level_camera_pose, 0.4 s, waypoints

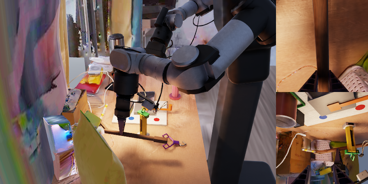R 34 589 1181, -38 67 -64, 86 0 -51, 33. L -61 674 859, -4 97 -23, -14 -24 -96, 17. Camera 759, 0 51 86, 100 0 0
R508647545462567436586500449033 L485668465496597477486476404017

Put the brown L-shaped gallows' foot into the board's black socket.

R509647545462567436586500449034 L480658475473596506465496406000
